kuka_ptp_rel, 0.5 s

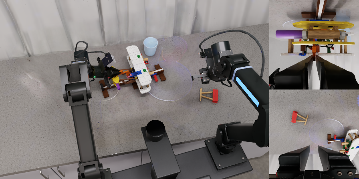R joints -5 65 45 -46 0 1, 258 -274 253, 41 -4 -91, 10 100 0, 21. L joints -5 143 96 -23 61 69, 470 48 132, 6 -89 -45, 100 7 -1, 6. Camera -237 174 1146, 50 -14 -85, -28 -96 0

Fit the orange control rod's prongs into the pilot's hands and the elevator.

R: GRIP(20.1)
L: PTP_REL {A1 -0.84, A2 0.37, A3 0.10, A4 0.42, A5 -2.50, A6 -0.48}
L: GRIP(0.0)
